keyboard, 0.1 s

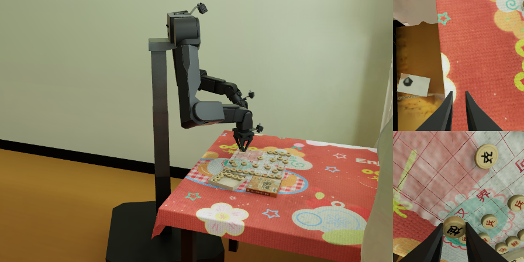R 220 740 1784, 0 100 0, 41 0 -91, 26. L 273 686 2121, 50 83 -25, -44 0 -90, 16. Base. Camera 797, 0 34 94, 100 0 0

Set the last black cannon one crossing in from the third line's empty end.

R> d4 f2 w18 i1 e1 x4
